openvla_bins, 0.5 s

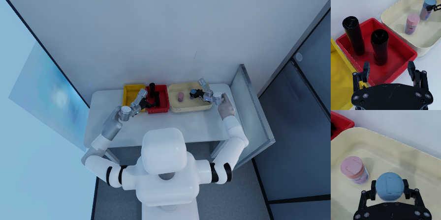R 228 -140 1378, -53 -26 81, 77 -55 32, 49. L -110 -63 1232, 52 -35 78, 81 50 -32, 69. Camera 1220, -2 -51 -86

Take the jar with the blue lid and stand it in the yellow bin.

128 100 81 128 128 128 140 128 128 128 128 128 128 254
